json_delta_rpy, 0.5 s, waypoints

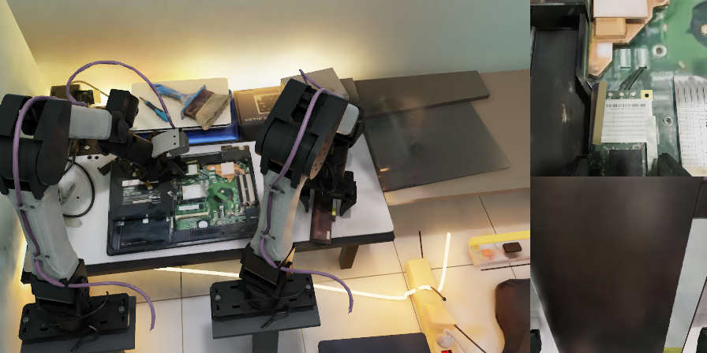R 183 -338 21, -24 6 -97, -26 -97 0, 69. L 312 -28 47, 1 -70 -71, -100 -2 0, 29. Camera -380 -131 952, 58 -8 -81, -12 -99 0

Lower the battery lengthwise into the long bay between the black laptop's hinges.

{"right": {"position": {"x": -3.9, "y": 2.9, "z": -2.7}, "rotation": {"roll": 0.4, "pitch": 0.5, "yaw": 0.1}, "grip": 0.78}, "left": {"position": {"x": -3.3, "y": 2.8, "z": -6.7}, "rotation": {"roll": 0.1, "pitch": 0.3, "yaw": -0.1}, "grip": 0.00}}
